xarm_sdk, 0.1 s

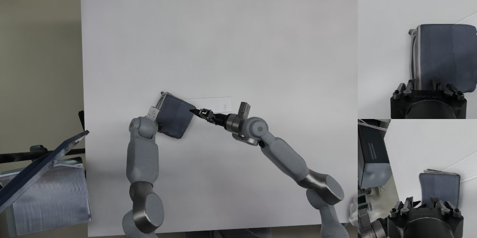R 646 206 182, 32 72 -61, -30 -54 -79, 41. L 627 383 57, 18 -10 -98, -49 -87 0, 41. Camera 521 280 1484, 8 0 -100, -6 -100 0
right.set_servo_cartesian([645.6, 206.4, 181.8, -128.0, 2.6, -26.0])
right.set_gripper_position(342)
left.set_servo_cartesian([627.0, 382.8, 57.2, -179.9, -12.1, -29.0])
left.set_gripper_position(340)

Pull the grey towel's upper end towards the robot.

right.set_servo_cartesian([645.7, 206.4, 181.8, -128.0, 2.6, -26.1])
right.set_gripper_position(334)
left.set_servo_cartesian([627.2, 382.8, 57.1, -179.8, -12.2, -29.0])
left.set_gripper_position(0)
